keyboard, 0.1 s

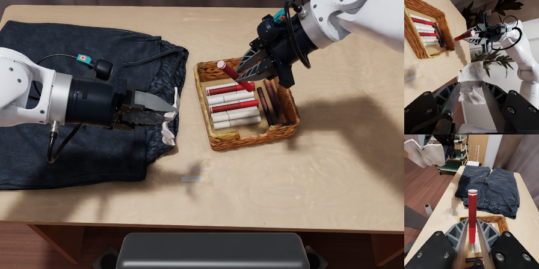R 61 649 483, -72 69 -7, -13 -4 99, 13. L -61 602 362, 94 34 0, 33 -93 -12, 38. Camera 851, -1 88 48, 100 1 0

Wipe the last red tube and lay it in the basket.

R> f8 w8 i1 l4 x13 L> a2 f6 s2 i1 e1 j2 x38
